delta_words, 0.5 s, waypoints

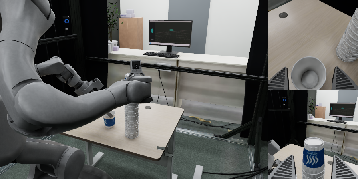R -12 332 958, -10 26 96, 99 0 10, 81. L -157 578 1121, 58 79 22, 36 0 -93, 97. Camera 682, 0 36 93, 100 1 0

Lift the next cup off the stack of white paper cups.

R down 2 tipaway 0 open 2 L left 11 up 39 near 1 tipaway 0 open 1
